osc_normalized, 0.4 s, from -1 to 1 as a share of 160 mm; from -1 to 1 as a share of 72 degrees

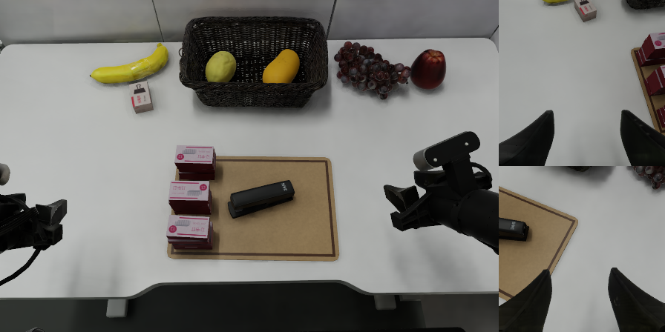R 237 -227 173, 60 30 -74, 44 -90 -1, 48. L 197 292 195, 66 -12 -74, -17 -99 1, 54. Camera 2 -2 699, 45 1 -89, 1 -100 -1

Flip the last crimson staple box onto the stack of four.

[0.004, 0.008, -0.004, 0.001, 0.000, 0.003, 0.03, 0.000, 0.000, 0.000, 0.000, 0.000, 0.000, -0.10]
